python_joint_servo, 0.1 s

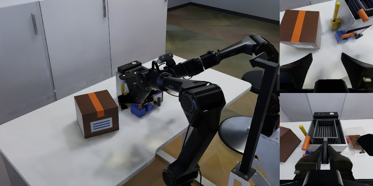R joints 51 103 -75 -65 45 93, 398 -18 159, 83 0 -56, -1 -100 -2, 16. L joints -13 74 -54 -8 38 6, 328 189 151, 55 -17 -82, -28 -96 0, 81. Camera -366 801 762, 63 -58 -52, -68 -73 0
right.servo_j([0.887, 1.790, -1.315, -1.133, 0.787, 1.619])
right.gripper.move(0.016)
left.servo_j([-0.233, 1.294, -0.935, -0.142, 0.655, 0.108])
left.gripper.move(0.081)

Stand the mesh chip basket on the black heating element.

right.servo_j([0.888, 1.804, -1.319, -1.127, 0.794, 1.612])
right.gripper.move(0.000)
left.gripper.move(0.082)
